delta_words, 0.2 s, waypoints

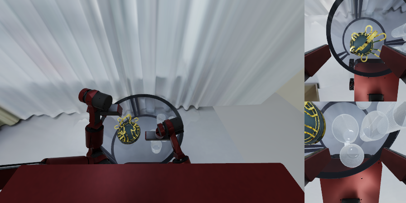R 37 695 291, 0 96 27, 100 0 0, 92. L -255 549 383, 0 94 34, 100 0 0, 92. Base. Head 0 48. Camera 858, 0 74 67, 100 1 0

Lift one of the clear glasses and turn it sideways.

R left 10 down 18 near 13 tipnear 1 open 1 L right 0 B500500500
